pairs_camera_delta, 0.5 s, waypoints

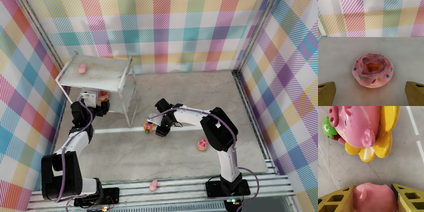R 8 134 1067, -32 46 82, 29 -78 55, 39. L -307 -33 963, 12 -63 77, 99 11 -6, 73. Camera 977, 0 -56 -83

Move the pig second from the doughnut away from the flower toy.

R: position x=+12 y=+43 z=-66 rotation rx=+0.4 ry=-3.9 rz=-4.6 grip=-12 | L: position x=+110 y=+92 z=-75 rotation rx=+4.8 ry=+3.4 rz=+2.7 grip=+1
